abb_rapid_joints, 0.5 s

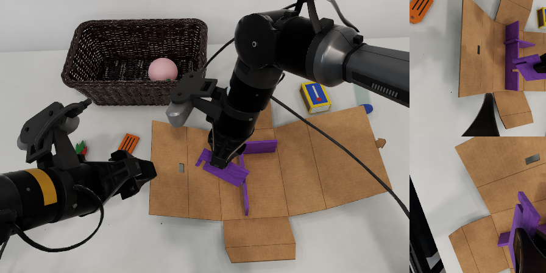R joints 41 113 -85 21 70 -38, 252 7 134, -22 24 -95, 90 -32 -29, 5. L joints -39 53 -32 -1 33 -52, 195 130 199, 47 -45 -76, 8 -83 55, 56. Camera 6 11 625, 50 4 -86, -1 -100 -5
T_ROB_R: MoveAbsJ [41.3,112.8,-85.4,20.7,69.7,-37.7], vmax, fine, tool0;
T_ROB_R: g_MoveTo 4.6;
T_ROB_L: MoveAbsJ [-38.9,53.4,-32.2,-0.9,33.1,-52.0], vmax, fine, tool0;
T_ROB_L: g_MoveTo 56.0;

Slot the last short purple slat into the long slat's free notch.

T_ROB_R: MoveAbsJ [45.5,112.0,-82.2,4.7,69.6,-41.7], vmax, fine, tool0;
T_ROB_R: g_MoveTo 0.0;
